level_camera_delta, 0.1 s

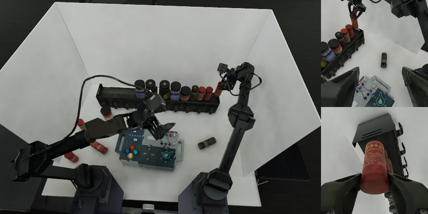R 373 866 706, -39 91 17, -40 0 -92, 41. L 27 609 341, 73 54 42, 50 0 -87, 66. Camera 1096, 0 84 54, 100 0 0

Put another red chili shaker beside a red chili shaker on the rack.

R500500500500500500459 L500500500500500500501
